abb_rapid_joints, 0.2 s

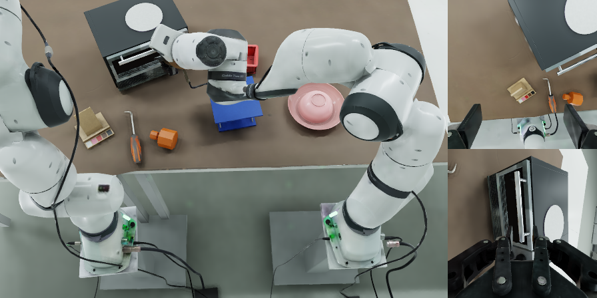R joints 36 11 16 -111 -50 167 -20, 439 211 246, 55 51 -67, 66 22 72, 31. L joints -4 -2 6 -79 -2 76 10, 511 461 435, -3 -4 -100, -6 -100 4, 87. Camera -317 18 1165, 42 0 -91, -2 -100 -1
T_ROB_R: MoveAbsJ [36.5,11.4,15.7,-111.3,-49.9,166.6,-20.0], vmax, fine, tool0;
T_ROB_R: g_MoveTo 30.9;
T_ROB_L: MoveAbsJ [-3.5,-1.9,6.4,-79.0,-2.2,75.8,9.6], vmax, fine, tool0;
T_ROB_L: g_MoveTo 87.3;

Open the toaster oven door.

T_ROB_R: MoveAbsJ [39.4,14.3,12.4,-108.7,-59.1,169.0,-13.7], vmax, fine, tool0;
T_ROB_R: g_MoveTo 31.0;
